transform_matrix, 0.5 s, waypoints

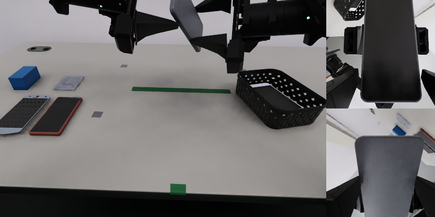R 324 -51 203, 29 94 -16, -72 11 -68, 70. L 292 -2 244, -1 -99 -14, 72 -11 69, 79. Camera -100 10 302, 81 1 -59, 2 -100 1
right matrix: 0.626 -0.724 0.290 0.324 -0.310 0.110 0.944 -0.051 -0.716 -0.681 -0.155 0.203; gripper: 0.070
left matrix: 0.694 0.720 -0.009 0.292 0.097 -0.106 -0.990 -0.002 -0.713 0.686 -0.144 0.244; gripper: 0.079

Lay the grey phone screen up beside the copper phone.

right matrix: 0.630 -0.722 0.287 0.323 -0.310 0.105 0.945 -0.052 -0.712 -0.684 -0.158 0.203; gripper: 0.059
left matrix: 0.689 0.725 -0.013 0.292 0.094 -0.107 -0.990 -0.002 -0.719 0.681 -0.142 0.244; gripper: 0.058
